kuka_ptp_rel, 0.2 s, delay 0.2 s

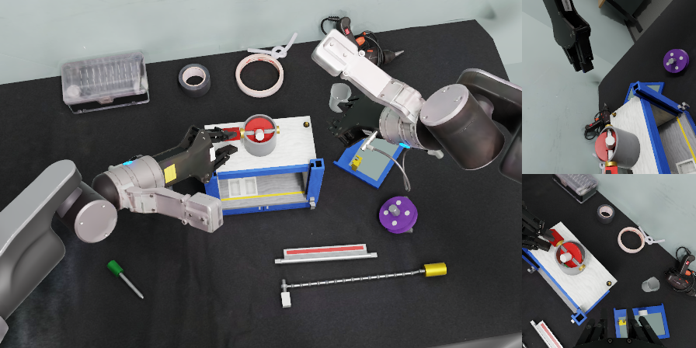R joints 99 50 -97 -101 93 47 -10, 545 -117 272, 56 36 -75, 67 -73 14, 20. L joints -67 47 87 -85 -12 -18 -17, 566 44 201, 42 -83 -35, -61 2 -79, 16. Camera 88 58 1110, 41 -6 -91, -14 -99 0

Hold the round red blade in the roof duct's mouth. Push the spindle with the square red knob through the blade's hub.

R: GRIP(18.9)
L: PTP_REL {A1 0.00, A2 -0.09, A3 0.00, A4 0.08, A5 0.00, A6 0.00, A7 0.00}
L: GRIP(0.0)
